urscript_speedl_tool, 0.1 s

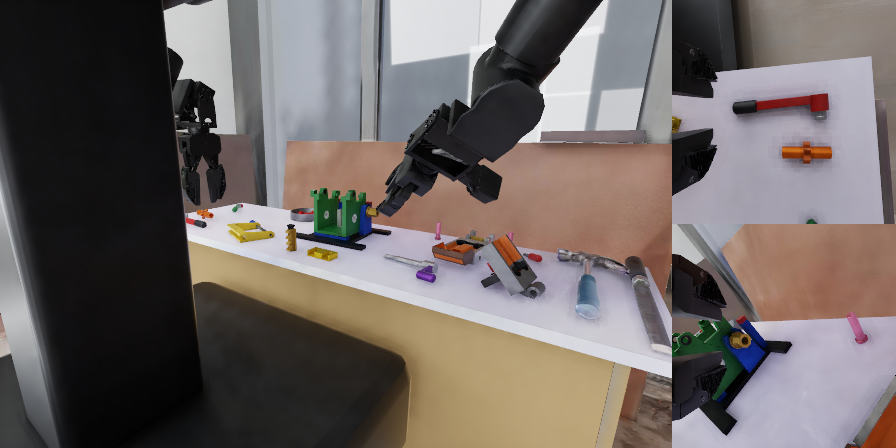R 108 127 730, -29 52 80, -36 72 -59, 33. L -329 155 862, -1 100 4, 65 -2 76, 32. Camera 231, 0 25 97, 100 0 0

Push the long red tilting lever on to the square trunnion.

speedl(in_tool([0.000, 0.000, 0.000, 0.00, 0.00, 0.00]), a=5) # right
rq_move(151) # right
speedl(in_tool([0.022, -0.007, 0.005, 0.01, -0.01, -0.13]), a=5) # left
rq_move(153) # left
